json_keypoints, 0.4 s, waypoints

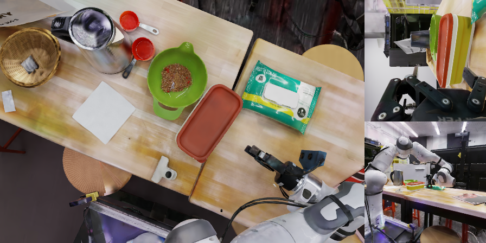R 484 -162 116, 27 96 -7, -2 -7 -100, 88. Camera 456 36 991, 4 1 -100, 34 -94 0
{"arm": {"points": [451.9, -277.0, 124.3, 484.9, -157.9, 169.5, 482.7, -165.4, 61.8]}}

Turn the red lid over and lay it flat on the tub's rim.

{"done": true}
